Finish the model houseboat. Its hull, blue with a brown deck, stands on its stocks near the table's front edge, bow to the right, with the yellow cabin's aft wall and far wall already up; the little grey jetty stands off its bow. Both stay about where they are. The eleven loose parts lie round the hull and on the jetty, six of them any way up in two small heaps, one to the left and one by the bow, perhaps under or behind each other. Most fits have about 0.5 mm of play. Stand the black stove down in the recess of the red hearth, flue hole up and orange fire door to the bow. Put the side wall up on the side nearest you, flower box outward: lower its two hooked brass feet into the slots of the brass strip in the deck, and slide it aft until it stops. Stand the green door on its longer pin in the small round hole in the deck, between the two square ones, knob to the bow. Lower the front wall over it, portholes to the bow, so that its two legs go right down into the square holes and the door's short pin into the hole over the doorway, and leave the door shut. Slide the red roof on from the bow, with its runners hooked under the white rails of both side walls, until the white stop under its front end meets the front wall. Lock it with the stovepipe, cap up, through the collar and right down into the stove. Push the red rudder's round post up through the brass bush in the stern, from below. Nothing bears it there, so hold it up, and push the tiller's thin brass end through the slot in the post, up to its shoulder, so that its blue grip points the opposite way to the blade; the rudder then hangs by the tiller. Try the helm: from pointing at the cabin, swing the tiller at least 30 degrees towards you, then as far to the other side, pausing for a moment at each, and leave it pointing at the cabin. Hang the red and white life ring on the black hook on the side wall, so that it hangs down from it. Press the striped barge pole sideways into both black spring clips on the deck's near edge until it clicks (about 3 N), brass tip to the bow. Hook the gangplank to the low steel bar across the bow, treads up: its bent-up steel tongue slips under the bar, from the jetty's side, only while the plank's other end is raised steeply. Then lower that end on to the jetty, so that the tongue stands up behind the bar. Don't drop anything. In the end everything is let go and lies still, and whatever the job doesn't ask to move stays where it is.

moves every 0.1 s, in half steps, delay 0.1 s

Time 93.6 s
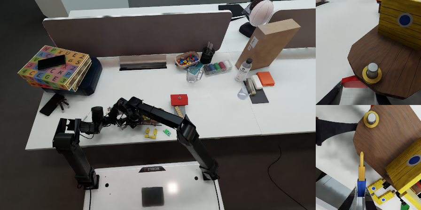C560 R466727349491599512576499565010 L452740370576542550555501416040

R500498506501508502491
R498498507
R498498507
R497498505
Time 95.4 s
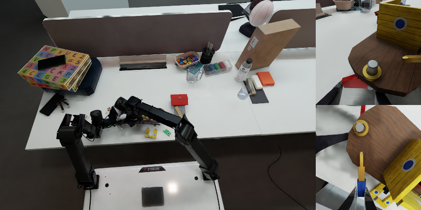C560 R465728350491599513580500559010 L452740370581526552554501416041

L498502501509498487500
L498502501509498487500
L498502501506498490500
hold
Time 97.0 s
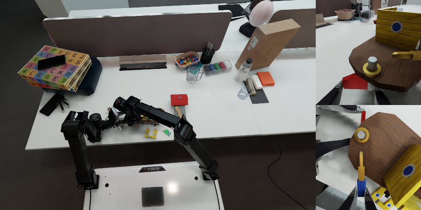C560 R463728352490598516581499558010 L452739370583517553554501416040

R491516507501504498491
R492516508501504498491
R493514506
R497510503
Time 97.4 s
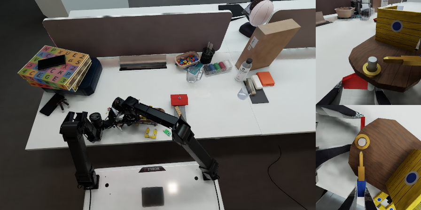C560 R461729353491598517583498556010 L452739370583519553554501416040

R500508500
R504508499
R504510499
R504510499
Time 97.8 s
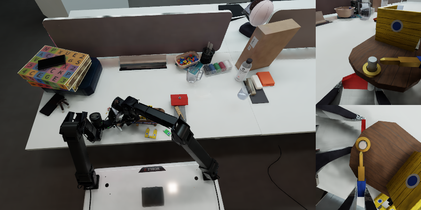C560 R461729353490598517583498556010 L452739370583519553554501416040

R504508499
R502506499
hold
hold
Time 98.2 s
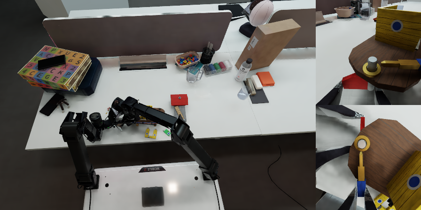C560 R461730353492598517583498556010 L452739370583519553554501416040

hold
hold
R499500502498504501491
R498500507496508501491
R499502504498506501491
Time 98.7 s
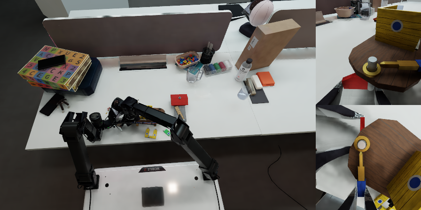C560 R461730353492598517584498555010 L452739370583519553554501416040

hold
hold
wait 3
R498498499499498502491
R498498499
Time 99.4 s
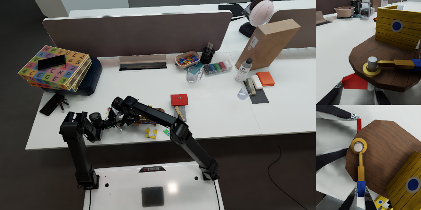C560 R461731354492598516585498553010 L452739370583519553554500416040

hold
R498496501
R498496501
R500496500
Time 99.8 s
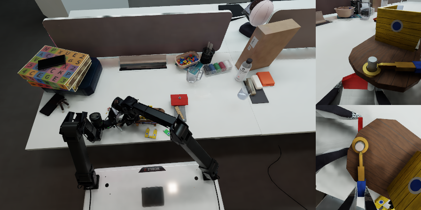C560 R461731353492598515585499553010 L452739370583519553554500416040

hold
hold
hold
hold
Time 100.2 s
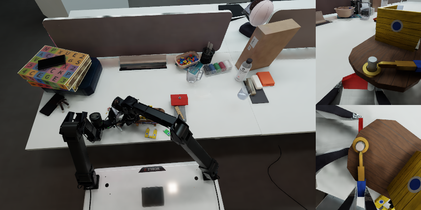C560 R461731353491598516585499553010 L452739370583519553554500416040

hold
R497500503501498502491
R496498507501496504491
R494500508
R494500508
R495500504
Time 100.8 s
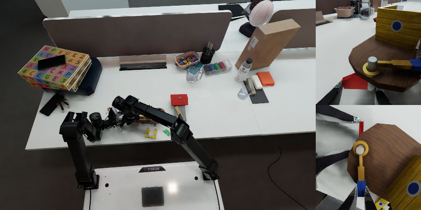C560 R461730354490598516584500554010 L452739370583519553554500416041

R495500504
R495502504
R495502504
R495502504
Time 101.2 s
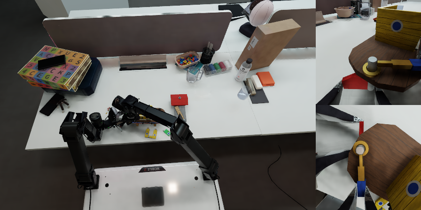C560 R461730354490598515584500555010 L452739370583519553554500416041

R495500504
R495500504
R497500503
hold
hold
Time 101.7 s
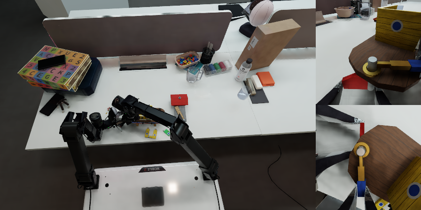C560 R460730355490598515584500555010 L452739370583519553554500416041

R496500507
R491500513
R493500510
R494500508
R494500508
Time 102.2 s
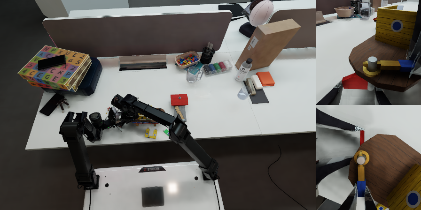C560 R459731357489598516584500554010 L452739370583519553554500416041

R494500508
R497500503
R497500503
R497500503
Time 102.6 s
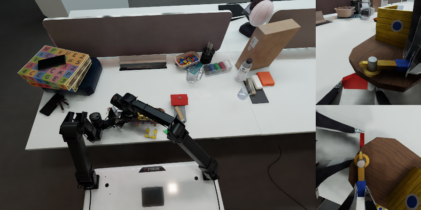C560 R458730358490598516584500555010 L452739370583519553554500416041

R497500503
R497500503
R497500503
R497500503
R497500503
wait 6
R498500501 L500502500
L500504500
R498500501501500502514 L500504500500500500514
R500500500500500500509 L500504500500500500509
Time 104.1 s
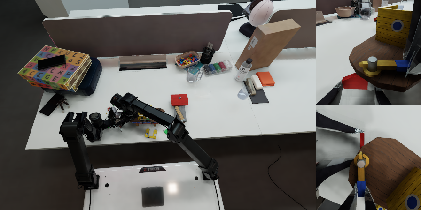C560 R458731358490598515584500555011 L452739370583519553554500416042

R502500499500500500506 L500502500500500500506
R517504487495500491500 L497504505
R519504486493500491500 L497504505
R512500490496500495500 L497504505
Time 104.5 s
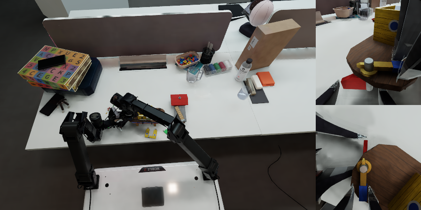C560 R457731359488598517584501555019 L452739369584519552553500415050

R507502494 L497502505
R503500495 L497502505
L497502505
hold
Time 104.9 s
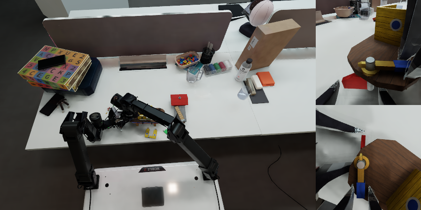C560 R458731358490598516584500555019 L452740370583519552553500415050

hold
hold
hold
hold
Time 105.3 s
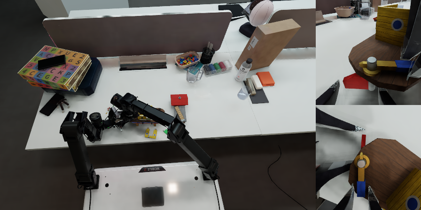C560 R458731358490598516584500555019 L452740370583519553554500416050

hold
R501470498 L474494482
R502440493 L449488467
R516418500503498503508 L460456468474494495500
R534420503504496505508 L487430475450488491500
R562414506512496513521 L509440481428480489492
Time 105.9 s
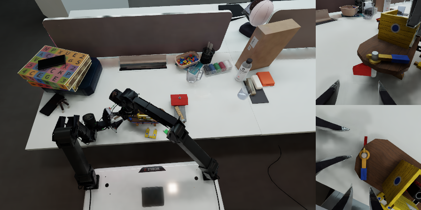C560 R459718357487598517583502555023 L445734366581522555557494418050

R579404507519494522517 L514472484414474489492
R589420500526492526526 L518490484409468492491
R595444492526492526517 L517492485410466496495
R601476476527492523525 L517494485413464501494
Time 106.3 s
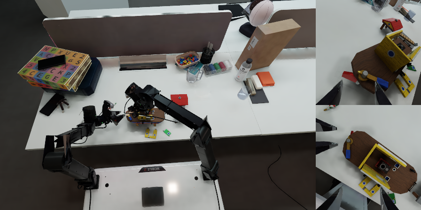C560 R477702356475593527581505558054 L448725365574544551567457440040

R602492471527492523517 L516496483414462505500
R596516465529492521523 L517498481418458513492
R591532462529492521514 L515500481420456518494
R584552460528494517508 L515504479425454527492
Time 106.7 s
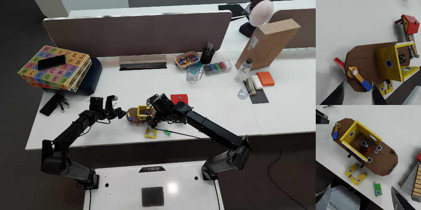C560 R499703347463584540578505562083 L452723364560570539579442483032

R578562461528496517500 L512504478426452533494
R571574464529496515500 L514502475435450541500
R565580465529496515500 L509504474441448548500
R533548485519496509500 L509504473449448556500
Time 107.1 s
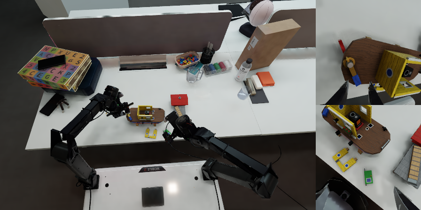C560 R516717337454573551576502565087 L456722363534592519589462526026

R504512501510498506500 L507504473455450562500
R489490511505498505500 L497502476471466544500
R493498506 L485502477486482523500
R495500504 L482496486496492507500
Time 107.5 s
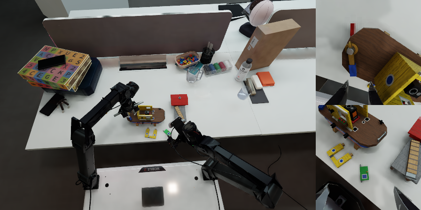C560 R519720336452568555576501566087 L460723359503600501587497550026

R495500505 L488494495
R497500505 L492494494
L495494495
L495494495
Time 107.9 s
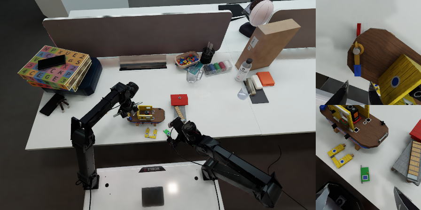C560 R518720336451568555575501566087 L459723359501600500585499552026

L497496497
hold
hold
hold
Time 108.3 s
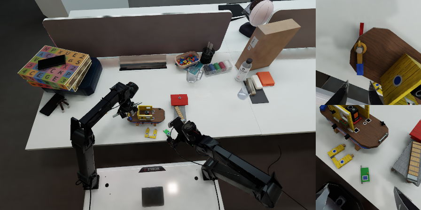C560 R518720336451568555575501566087 L459723358501600500585499552026

L497524503
L493546506501502502500
L494542508
L500530508
L501530504
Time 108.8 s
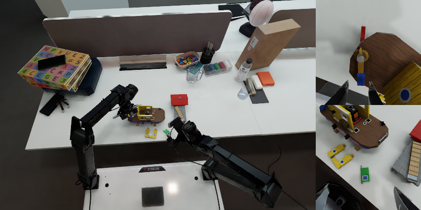C560 R518720336451568555575501566087 L458728359500600501585500553026

L501524502
L501516502
L501508502500502500475
L500508500500502500475
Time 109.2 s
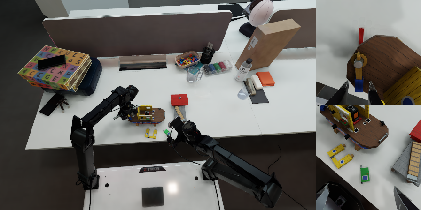C560 R518720336451568555575501566087 L458730359500600501585499552020

L500508500500502500487
L500508500498502501491
L500508500498500501491
L500508500498500501491
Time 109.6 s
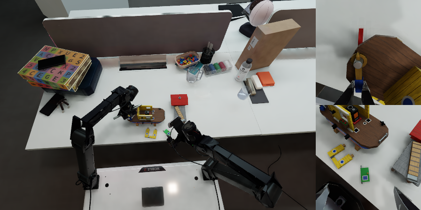C560 R518720336451568555575501566087 L458730359500600501586499552010

L505506503500484500491
L510504506499466498491
L511504509499456498491
L511506509499452498491
L511504511499452498491
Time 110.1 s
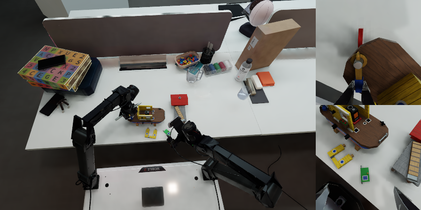C560 R518720336451568555575501566087 L459730360500600501575499567010

L510504512499452498491
L510504512499452498491
L510504512499452498491
L508504512499452498491
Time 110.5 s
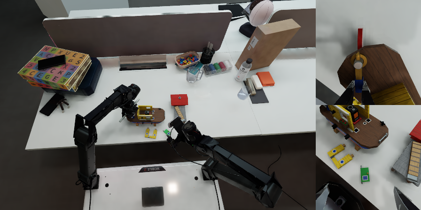C560 R518720336451568555575501566087 L461730362500600501553499585010

L506504513499452498491
L506504513499452498491
L504504513499452498491
L502504514499452498491
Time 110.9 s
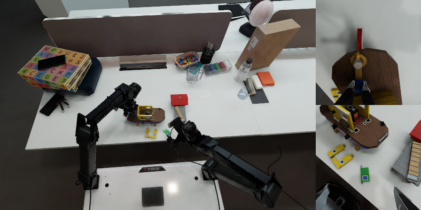C560 R518720336451568555575501566087 L462730364500600502526498596010

L502504514499452498491
L501506510498468499491
L501504504498484499491
L501504502
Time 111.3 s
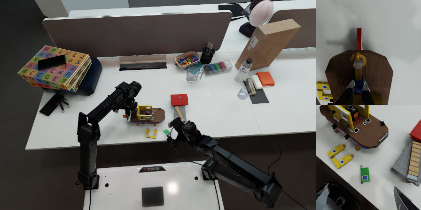C560 R518720336451568555575501566087 L462730366500600502504498600010

L500506500
L500504500
L500504500
L500504500
L500504500
L501504496500516500490
L501504489500532500490
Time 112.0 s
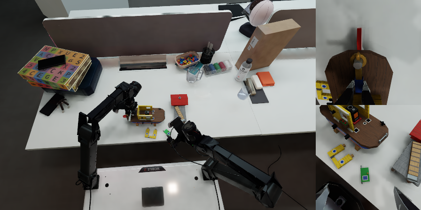C560 R518720336451568555575501566087 L462730366500600502503498600010

L501504487501542502490
L499504488499544502490
L496504487499546502490
L496504487499546502490
